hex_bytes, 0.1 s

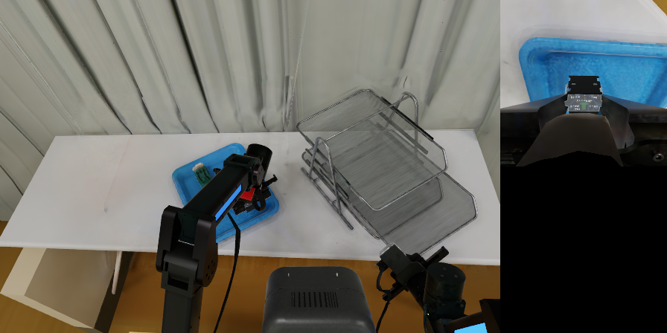R 238 847 337, -15 50 85, -76 50 -43, 4. L -124 853 514, -17 95 28, -87 -1 -50, 34. Camera 956, -11 80 60, 99 14 0

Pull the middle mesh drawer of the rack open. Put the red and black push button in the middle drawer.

800800800800800800FFF89578F7EC7F97FA80DACC
